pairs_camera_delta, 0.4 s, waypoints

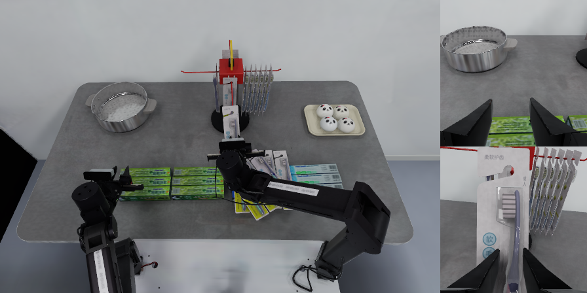R 47 -24 848, 0 -67 74, 100 -6 -6, 20. L -303 71 816, 3 -58 81, 100 0 -3, 33. Camera 918, -2 -56 -83

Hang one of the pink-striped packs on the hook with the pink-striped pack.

R: position x=-2 y=-3 z=+8 rotation rx=+1.9 ry=-0.7 rz=+2.6 grip=-20 | L: position x=+0 y=+0 z=+0 rotation rx=+0.1 ry=+0.0 rz=+0.0 grip=+1
